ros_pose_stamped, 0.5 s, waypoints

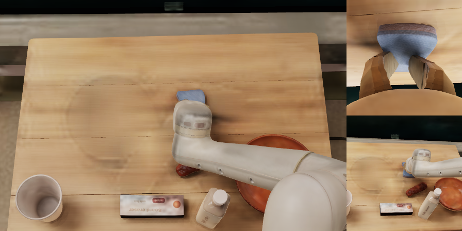R 728 -59 23, 60 -3 -80, 6 100 1, 64. Camera 145 -1 1326, 39 -1 -92, -2 -100 0
pose: {position: {x: 0.7279, y: -0.0585, z: 0.0226}, orientation: {x: 0.032, y: 0.948, z: -0.003, w: 0.316}}
gripper: {position: 0.0643}

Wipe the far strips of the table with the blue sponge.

pose: {position: {x: 0.7231, y: -0.2203, z: 0.0170}, orientation: {x: 0.107, y: 0.944, z: -0.036, w: 0.311}}
gripper: {position: 0.0583}
